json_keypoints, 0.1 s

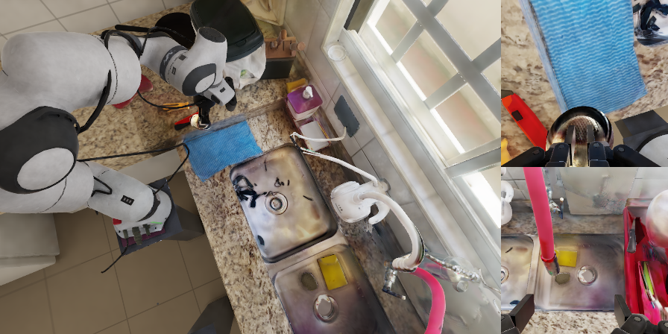R 355 -330 394, 49 2 -87, 1 -100 -2, 88. L 296 472 156, -30 -10 -95, -21 -96 17, 16. Camera 296 9 978, 11 27 -95, 92 -39 0
{"right": {"points": [295.5, -332.7, 498.7, 354.1, -276.1, 395.4, 355.0, -384.1, 393.3]}, "left": {"points": [331.8, 484.2, 269.7, 292.0, 455.2, 158.8, 299.6, 489.6, 152.8]}}

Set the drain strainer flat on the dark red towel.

{"right": {"points": [295.5, -332.7, 498.8, 354.1, -276.0, 395.4, 355.0, -384.1, 393.3]}, "left": {"points": [285.8, 513.3, 274.6, 241.6, 473.1, 166.4, 252.9, 530.6, 156.7]}}
